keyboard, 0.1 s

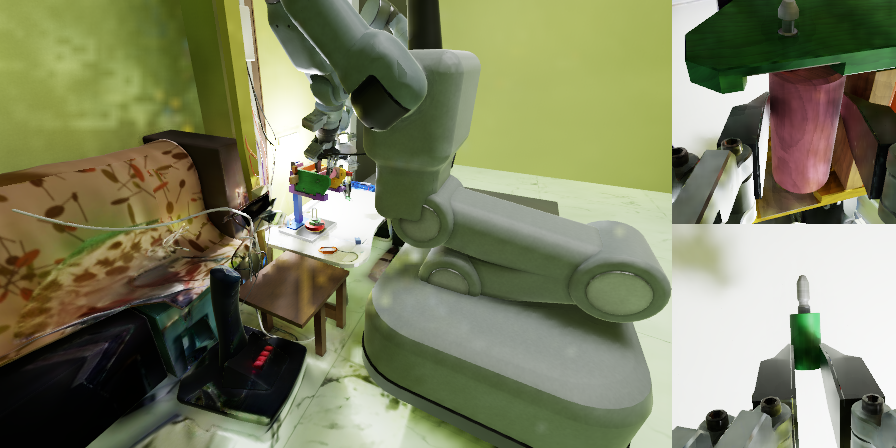R 42 491 1181, 14 96 -23, -86 0 -52, 13. L -44 337 989, -10 93 36, -81 -29 51, 33. Camera 567, 0 46 89, 100 1 0

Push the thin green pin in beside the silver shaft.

R> a3 r9 s6 e4 x13 L> x33
